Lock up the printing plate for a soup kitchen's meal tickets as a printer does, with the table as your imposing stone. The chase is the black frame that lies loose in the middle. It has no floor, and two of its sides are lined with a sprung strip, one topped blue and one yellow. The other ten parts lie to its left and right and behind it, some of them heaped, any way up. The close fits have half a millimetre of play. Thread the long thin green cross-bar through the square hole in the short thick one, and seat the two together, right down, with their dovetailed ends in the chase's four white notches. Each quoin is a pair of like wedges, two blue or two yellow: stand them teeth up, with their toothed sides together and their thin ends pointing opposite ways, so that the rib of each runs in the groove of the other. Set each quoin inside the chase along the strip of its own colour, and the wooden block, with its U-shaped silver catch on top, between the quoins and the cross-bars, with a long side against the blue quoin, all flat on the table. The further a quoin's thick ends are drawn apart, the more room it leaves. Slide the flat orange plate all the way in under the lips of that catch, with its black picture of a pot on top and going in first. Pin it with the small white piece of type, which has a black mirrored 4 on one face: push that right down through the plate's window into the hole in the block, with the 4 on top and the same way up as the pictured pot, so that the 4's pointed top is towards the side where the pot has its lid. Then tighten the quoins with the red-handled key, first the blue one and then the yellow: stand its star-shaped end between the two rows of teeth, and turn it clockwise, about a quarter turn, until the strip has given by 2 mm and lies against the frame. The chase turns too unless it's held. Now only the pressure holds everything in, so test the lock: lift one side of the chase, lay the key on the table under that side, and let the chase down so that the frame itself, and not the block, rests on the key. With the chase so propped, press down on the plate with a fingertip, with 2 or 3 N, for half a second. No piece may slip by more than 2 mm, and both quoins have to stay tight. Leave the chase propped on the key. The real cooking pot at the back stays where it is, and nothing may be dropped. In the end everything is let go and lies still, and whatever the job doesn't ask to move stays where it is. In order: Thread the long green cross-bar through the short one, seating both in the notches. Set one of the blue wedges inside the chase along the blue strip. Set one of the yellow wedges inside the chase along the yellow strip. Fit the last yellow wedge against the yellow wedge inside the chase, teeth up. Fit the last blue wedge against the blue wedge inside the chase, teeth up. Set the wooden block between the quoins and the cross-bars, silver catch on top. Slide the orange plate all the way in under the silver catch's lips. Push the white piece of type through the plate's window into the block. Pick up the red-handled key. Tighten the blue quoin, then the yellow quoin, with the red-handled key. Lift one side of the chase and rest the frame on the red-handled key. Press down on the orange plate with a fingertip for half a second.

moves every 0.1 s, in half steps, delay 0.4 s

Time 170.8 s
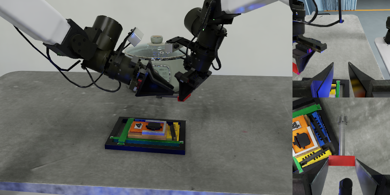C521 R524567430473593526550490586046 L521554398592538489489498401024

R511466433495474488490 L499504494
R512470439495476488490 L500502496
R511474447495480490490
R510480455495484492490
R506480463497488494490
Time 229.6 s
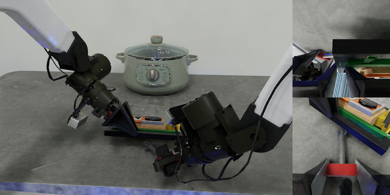C521 R509588387455560566582499557046 L497587399570568480509520598014

R502504498
R502504498
R504504500
R504504500
hold
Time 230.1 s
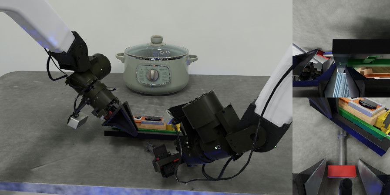C521 R509587387455560566582499557057 L497587399570568480509520598014

hold
R502492496
R503482494
R505474491 L500502498
R503472490 L500506498504500500490
R503474490 L500506498
R503480492 L500506498504500500490
R501482494 L500504500
R500484496 L498504498504500500490
R498490500 L498508498506500499490
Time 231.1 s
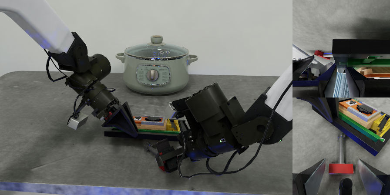C521 R510583385455560566582498558057 L497587399570569481509518598014

R498494500 L500512498510500499490
R498496500 L500510498508500499490
R496494502 L500506500506500499490
R496494502 L500504498
R496494502 L500506498506500499490
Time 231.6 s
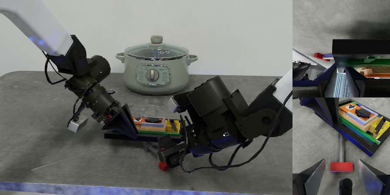C521 R511580384456561566582497558057 L497589398571569483509515598014

R498496500 L498506498
L498506498
L498506498
L498506498
L498506498
